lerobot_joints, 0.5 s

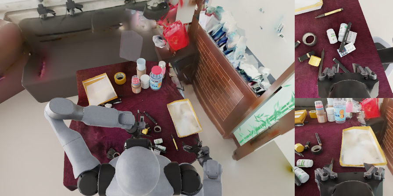R joints -117 73 71 136 24 -32 -37, 294 -329 112, 79 21 -58, 25 -97 0, 90. L joints 124 61 -80 -121 -80 40 19, 289 4 121, -10 -25 -96, -99 13 7, 41. Camera -128 -25 1313, 54 -2 -84, -3 -100 0
{"right_j1.pos": -117.3, "right_j2.pos": 73.1, "right_j3.pos": 70.8, "right_j4.pos": 135.9, "right_j5.pos": 23.5, "right_j6.pos": -31.8, "right_j7.pos": -37.4, "right_grip.pos": 100, "left_j1.pos": 124.0, "left_j2.pos": 60.6, "left_j3.pos": -80.3, "left_j4.pos": -121.4, "left_j5.pos": -79.6, "left_j6.pos": 40.1, "left_j7.pos": 18.5, "left_grip.pos": 46}

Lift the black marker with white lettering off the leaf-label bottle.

{"right_j1.pos": -117.3, "right_j2.pos": 73.1, "right_j3.pos": 70.8, "right_j4.pos": 135.9, "right_j5.pos": 23.5, "right_j6.pos": -31.8, "right_j7.pos": -37.4, "right_grip.pos": 100, "left_j1.pos": 128.0, "left_j2.pos": 89.4, "left_j3.pos": -80.0, "left_j4.pos": -98.3, "left_j5.pos": -73.6, "left_j6.pos": 32.7, "left_j7.pos": 39.6, "left_grip.pos": 31}
